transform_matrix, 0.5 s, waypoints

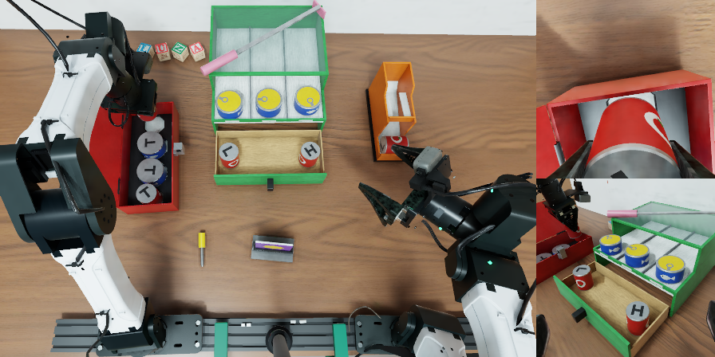R 277 -168 236, 66 73 -21, 74 -67 1, 93. L 470 302 97, 22 0 -97, -7 -100 -1, 44. Camera 72 39 785, 32 -2 -95, 0 -100 3
right matrix: 0.131 0.743 0.657 0.277 0.158 -0.670 0.726 -0.168 0.979 0.009 -0.205 0.236; gripper: 0.093
left matrix: 0.972 -0.075 0.223 0.470 -0.076 -0.997 -0.004 0.302 0.222 -0.013 -0.975 0.097; gripper: 0.044

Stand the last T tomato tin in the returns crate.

right matrix: 0.132 0.742 0.658 0.277 0.158 -0.671 0.725 -0.168 0.979 0.009 -0.206 0.236; gripper: 0.094
left matrix: 0.977 -0.077 0.201 0.464 -0.078 -0.997 -0.006 0.300 0.201 -0.010 -0.980 0.096; gripper: 0.000
